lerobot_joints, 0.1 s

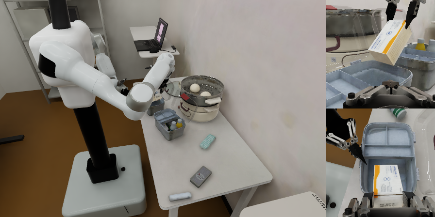R joints 2 61 -42 91 7 -41 -72, 431 70 188, -11 42 -90, 96 28 1, 47. L joints 44 -24 56 -102 -34 -37 -26, 356 147 98, 79 -58 -19, -59 -81 -1, 0. Camera 268 -931 822, 16 79 -59, 98 -20 0
{"right_j1.pos": 2.1, "right_j2.pos": 61.2, "right_j3.pos": -42.2, "right_j4.pos": 91.2, "right_j5.pos": 7.3, "right_j6.pos": -41.1, "right_j7.pos": -72.4, "right_grip.pos": 53, "left_j1.pos": 44.4, "left_j2.pos": -23.5, "left_j3.pos": 55.8, "left_j4.pos": -102.1, "left_j5.pos": -34.3, "left_j6.pos": -37.2, "left_j7.pos": -26.2, "left_grip.pos": 0}

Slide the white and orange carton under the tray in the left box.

{"right_j1.pos": 0.7, "right_j2.pos": 61.9, "right_j3.pos": -43.5, "right_j4.pos": 91.2, "right_j5.pos": 6.5, "right_j6.pos": -41.4, "right_j7.pos": -70.3, "right_grip.pos": 41, "left_j1.pos": 44.4, "left_j2.pos": -23.3, "left_j3.pos": 56.0, "left_j4.pos": -102.3, "left_j5.pos": -34.5, "left_j6.pos": -36.5, "left_j7.pos": -26.3, "left_grip.pos": 0}
